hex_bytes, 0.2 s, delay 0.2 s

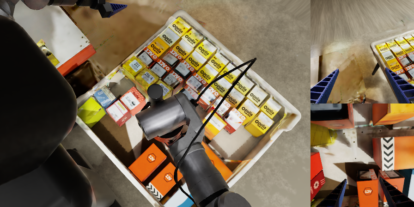R 30 998 164, 6 100 4, 69 -1 -73, 71. L -114 859 582, 74 56 37, 44 1 -90, 103. Camera 1104, 0 96 26, 100 0 0

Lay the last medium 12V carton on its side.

9CB74B84380BB108025EA800800800800800800000
